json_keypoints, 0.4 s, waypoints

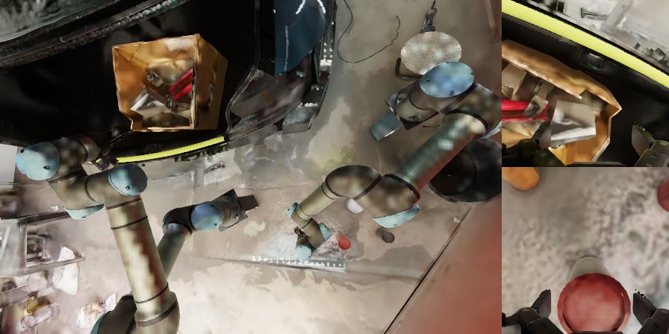R -332 238 125, 0 -1 -100, -98 -17 0, 87. L 379 542 860, 47 2 -88, -2 100 2, 87. Camera -86 63 1444, 21 19 -96, -47 -84 -27
{"right": {"points": [-332.6, 239.1, 245.4, -279.7, 247.6, 125.5, -385.0, 229.1, 125.4]}, "left": {"points": [321.6, 539.2, 966.1, 377.6, 595.8, 861.4, 379.5, 488.4, 859.5]}}

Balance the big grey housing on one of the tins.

{"right": {"points": [-333.5, 238.7, 286.7, -280.4, 247.7, 166.8, -386.3, 228.6, 166.7]}, "left": {"points": [321.6, 539.2, 966.1, 377.7, 595.8, 861.5, 379.5, 488.3, 859.6]}}
